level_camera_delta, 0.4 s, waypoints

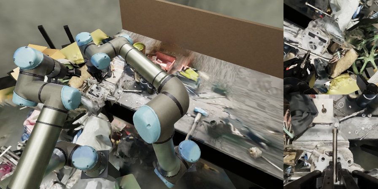R -267 743 594, 0 100 0, 90 0 -44, 10. L -379 608 521, -2 87 50, -100 1 -5, 87. Camera 1047, 0 83 55, 100 0 0

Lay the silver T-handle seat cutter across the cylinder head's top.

R495511494500500500490
